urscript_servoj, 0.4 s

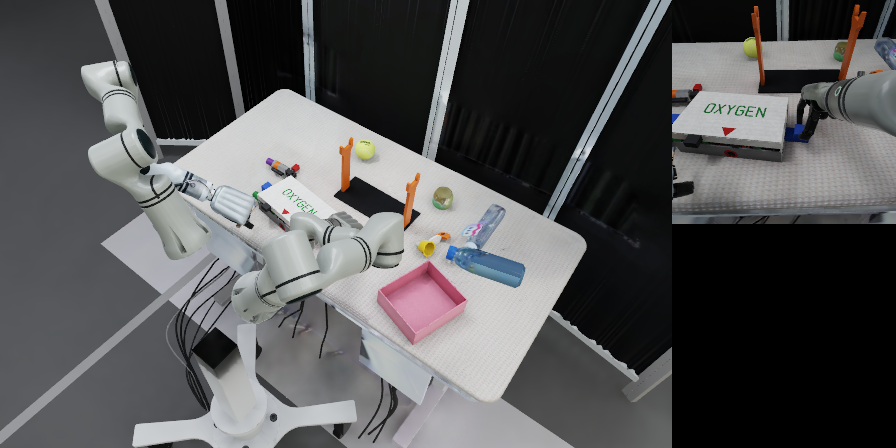R joints 67 -108 28 -103 6 84 -61, 346 -13 20, -20 57 -80, 98 4 -22, 28, tips -16 97 110, -32 121 134, -29 87 77, -41 86 60, -60 81 54. L joints -36 -62 18 -117 103 51 63, 208 195 67, -1 8 -100, 23 -97 -8, 11, tips 14 97 105, 40 109 135, 36 84 80, 49 85 63, 64 81 53. Camera -328 -574 1150, 50 40 -77, 63 -78 0
servoj([1.1625, -1.8831, 0.4965, -1.7902, 0.1001, 1.4607, -1.0638]) # right
rq_move(186) # right
set_thumb([-0.016, 0.097, 0.110]) # right
set_index([-0.032, 0.121, 0.134]) # right
set_middle([-0.029, 0.087, 0.077]) # right
set_ring([-0.041, 0.086, 0.060]) # right
set_little([-0.060, 0.081, 0.054]) # right
servoj([-0.6211, -1.0763, 0.3070, -2.0452, 1.8027, 0.8971, 1.1027]) # left
rq_move(227) # left
set_thumb([0.014, 0.097, 0.105]) # left
set_index([0.040, 0.109, 0.135]) # left
set_middle([0.036, 0.084, 0.080]) # left
set_ring([0.049, 0.085, 0.063]) # left
set_little([0.064, 0.081, 0.053]) # left

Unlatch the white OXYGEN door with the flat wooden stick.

servoj([1.1622, -1.8834, 0.4984, -1.7861, 0.1064, 1.4632, -1.0651]) # right
rq_move(255) # right
set_thumb([-0.016, 0.096, 0.110]) # right
servoj([-0.5228, -0.9912, 0.3331, -2.0197, 1.8121, 1.0062, 1.0301]) # left
rq_move(255) # left
